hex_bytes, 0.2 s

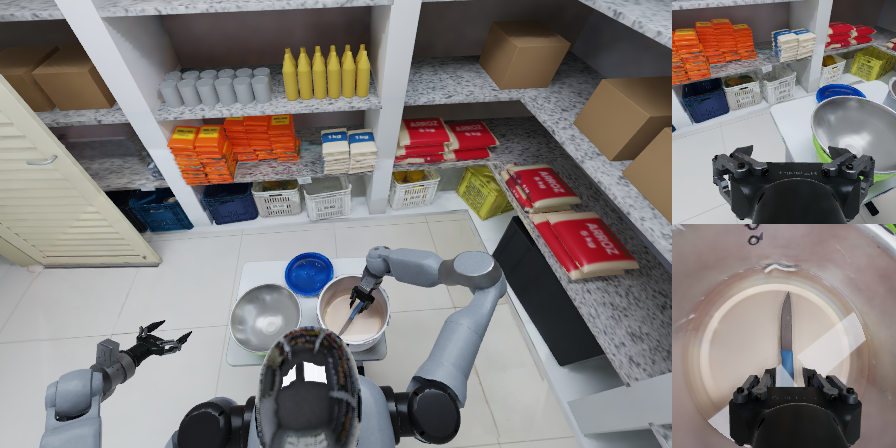R 60 1178 494, -29 93 -21, -82 -12 56, 35. L -511 933 345, 27 60 75, 94 -1 -34, 102. Camera 1205, -1 78 63, 100 2 0

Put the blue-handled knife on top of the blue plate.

7F37FD81C800800800AA1800800800800800800000
